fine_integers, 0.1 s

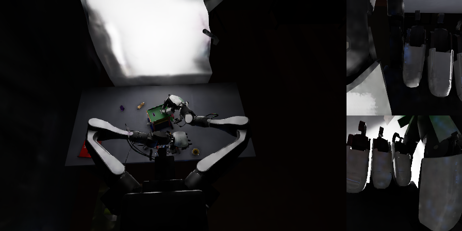R 454 -4 144, 0 97 -26, -100 1 3, 0, tips 40 85 66, 40 60 72, 24 76 9, 40 74 -4, 55 73 -17. L 211 -96 61, -54 -18 -82, 31 -95 0, 30, tips 32 -99 73, 32 -43 75, 19 -71 12, 33 -72 -1, 47 -71 -13. Camera -169 -33 1194, 48 -3 -88, -4 -100 1
45413,-352,14423,-13859,14236,10926,0,4011,8527,6573,4042,6040,7183,2377,7582,870,4001,7444,-397,5486,7250,-1683,21143,-9604,6118,28734,4651,-9038,2985,3231,-9869,7272,3218,-4288,7521,1877,-7110,1162,3307,-7196,-99,4719,-7111,-1337

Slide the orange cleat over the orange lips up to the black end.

44200,-885,12043,-14484,14715,11016,0,4010,8541,6578,4040,6052,7178,2383,7583,878,4001,7443,-397,5490,7251,-1677,21187,-9743,5286,28675,4611,-9039,3580,3240,-9806,7257,3219,-4348,7501,1877,-7110,1161,3310,-7196,-95,4718,-7111,-1337
